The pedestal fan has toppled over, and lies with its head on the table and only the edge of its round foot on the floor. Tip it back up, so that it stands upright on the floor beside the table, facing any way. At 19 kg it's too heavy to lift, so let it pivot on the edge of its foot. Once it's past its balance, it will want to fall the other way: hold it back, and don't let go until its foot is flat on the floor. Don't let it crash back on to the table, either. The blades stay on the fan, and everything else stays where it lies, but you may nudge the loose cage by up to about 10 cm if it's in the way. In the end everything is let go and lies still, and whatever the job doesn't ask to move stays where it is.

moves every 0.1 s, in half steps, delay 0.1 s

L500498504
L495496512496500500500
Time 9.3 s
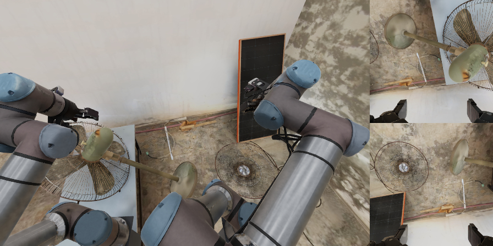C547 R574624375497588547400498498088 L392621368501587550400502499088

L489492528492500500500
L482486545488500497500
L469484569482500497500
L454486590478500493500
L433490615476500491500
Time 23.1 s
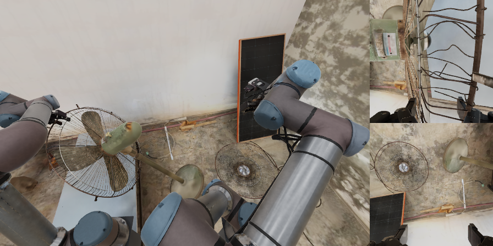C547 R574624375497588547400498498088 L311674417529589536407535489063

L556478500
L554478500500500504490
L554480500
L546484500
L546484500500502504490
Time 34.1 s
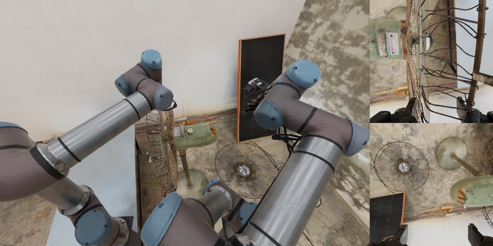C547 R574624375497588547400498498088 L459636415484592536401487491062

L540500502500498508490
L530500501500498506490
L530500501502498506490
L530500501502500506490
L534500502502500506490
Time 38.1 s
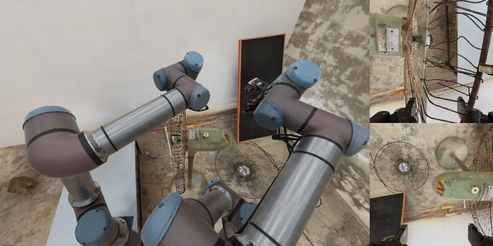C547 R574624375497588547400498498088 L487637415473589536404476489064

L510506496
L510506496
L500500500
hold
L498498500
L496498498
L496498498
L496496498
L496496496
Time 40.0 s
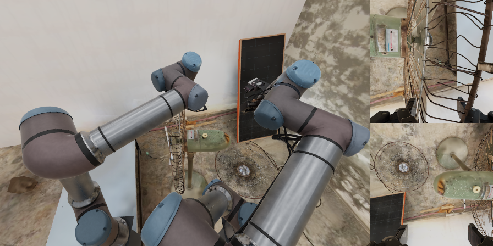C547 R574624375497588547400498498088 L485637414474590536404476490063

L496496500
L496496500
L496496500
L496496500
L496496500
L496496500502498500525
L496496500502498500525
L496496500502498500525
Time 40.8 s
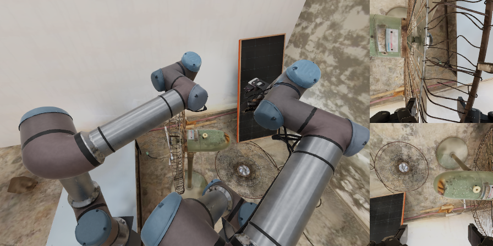C547 R574624375497588547400498498088 L485637414474590536404476490063

L496496500502498500525
L498496500500500500521
L498498498500500500507
hold
hold
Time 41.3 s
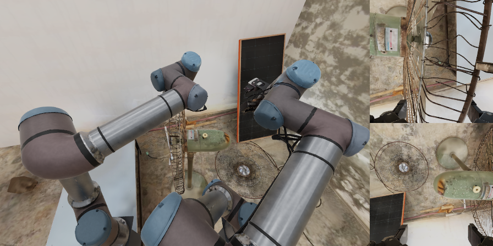C547 R574624375497588547400498498088 L485637414473589536404476489088

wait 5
L506480492
L513462485
L523426471
L532396459
L536380452
L538372450
L536386454
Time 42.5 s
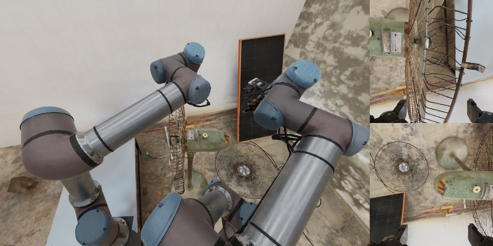C547 R574624375497588547400498498088 L488624409473589536404476489088

L532400459
L523430471
L515456483
L508476490
L504488496
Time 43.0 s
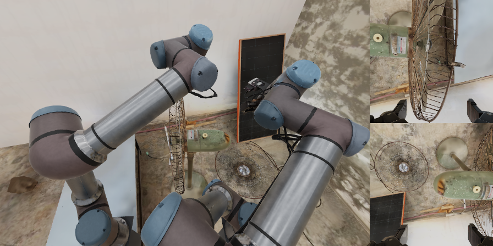C547 R574624375497588547400498498088 L492612404473589536404476489088

L504496498
hold
hold
hold
hold
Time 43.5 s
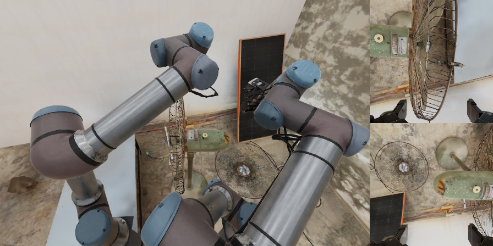C547 R574624375497588547400498498088 L492611404473589536404476489088

hold
hold
hold
hold
hold
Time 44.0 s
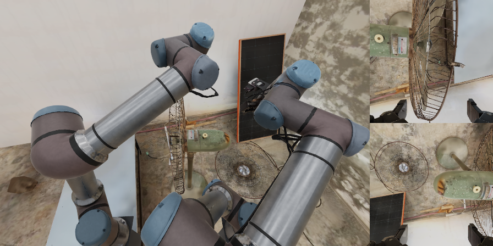C547 R574624375497588547400498498088 L492611404473589536404476489088

hold
hold
hold
hold
hold
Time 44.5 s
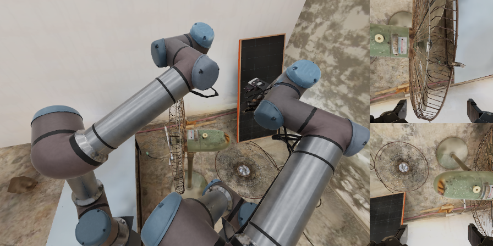C547 R574624375497588547400498498088 L492611404473589536404476489088

done
